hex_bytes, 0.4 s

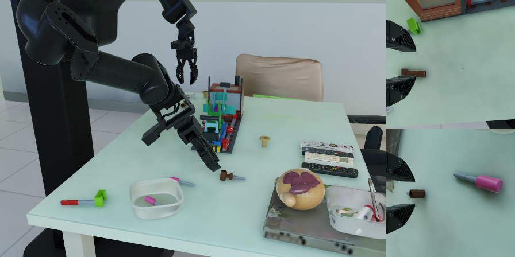R 62 498 965, 56 83 1, -1 0 100, 37. L -30 422 1652, 0 100 -3, -93 1 36, 41. Camera 556, 0 37 93, 100 0 0

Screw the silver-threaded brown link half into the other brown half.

8027EE7FB809800804A4474B8A39E77FC7CE8299D1
